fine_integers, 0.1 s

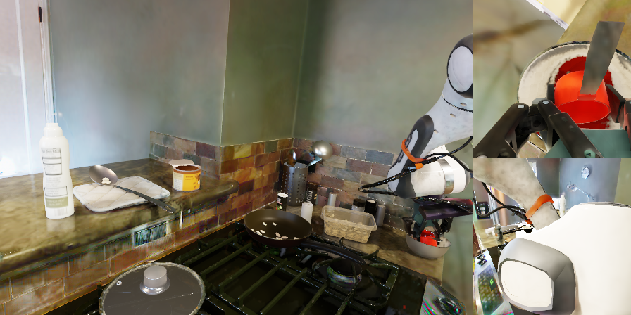R 233 -549 44, -16 -22 -96, 81 53 -26, 54. Camera 225 481 447, 61 -77 -21, -77 -63 8
23268,-54855,4429,-14436,-27116,4300,5411

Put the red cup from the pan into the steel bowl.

23385,-55351,4018,-14512,-27284,4426,1883
